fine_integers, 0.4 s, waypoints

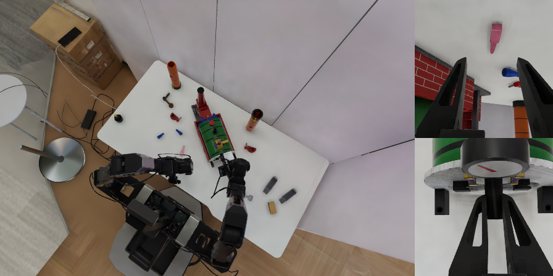R 384 -124 140, 43 56 -71, 78 -63 -3, 15. L 277 83 75, 42 12 -90, -36 93 -4, 45. Camera 165 -159 1323, 22 14 -97, 53 -85 0
38448,-12431,14031,-23731,-11147,-9543,1484,27700,8319,7488,-5047,26414,620,4527

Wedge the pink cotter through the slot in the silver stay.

38749,-12065,14218,-23577,-11273,-9760,1120,27747,8988,6575,-4593,26466,1014,4638
